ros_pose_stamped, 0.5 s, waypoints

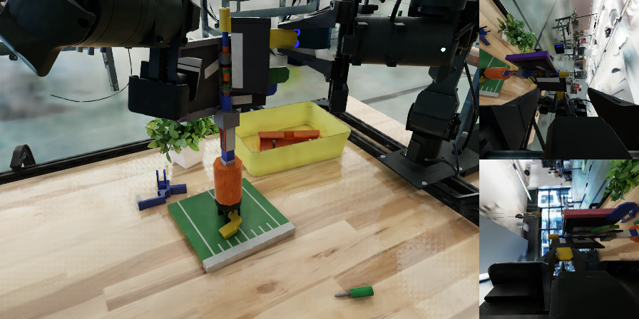R -3 -93 331, 57 82 -1, -4 1 -100, 23. L -24 32 370, 69 -67 -27, 15 -23 96, 76. Camera -391 168 452, 75 -37 -55, -45 -89 0
right_pose: {position: {x: -0.0028, y: -0.0927, z: 0.3306}, orientation: {x: -0.674, y: 0.228, z: -0.198, w: 0.674}}
right_gripper: {position: 0.0233}
left_pose: {position: {x: -0.0237, y: 0.0319, z: 0.3696}, orientation: {x: 0.744, y: 0.287, z: 0.250, w: 0.550}}
left_gripper: {position: 0.0762}

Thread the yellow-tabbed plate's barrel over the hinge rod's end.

right_pose: {position: {x: -0.0029, y: -0.0926, z: 0.3203}, orientation: {x: -0.675, y: 0.228, z: -0.199, w: 0.674}}
right_gripper: {position: 0.0000}
left_pose: {position: {x: -0.0236, y: 0.0319, z: 0.3694}, orientation: {x: 0.744, y: 0.287, z: 0.251, w: 0.549}}
left_gripper: {position: 0.0770}
